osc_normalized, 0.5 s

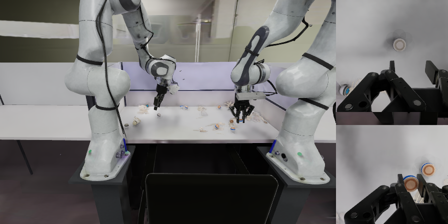R 255 -277 65, -10 -7 -99, -2 100 -7, 26. L 437 218 74, 7 26 -96, -96 27 0, 54. Camera -612 118 483, 92 2 -39, 2 -100 0

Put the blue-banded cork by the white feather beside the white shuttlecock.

[-0.040, -0.057, -0.053, -0.008, 0.009, 0.002, 0.99, 0.032, -0.039, -0.034, -0.005, -0.003, -0.034, -0.22]
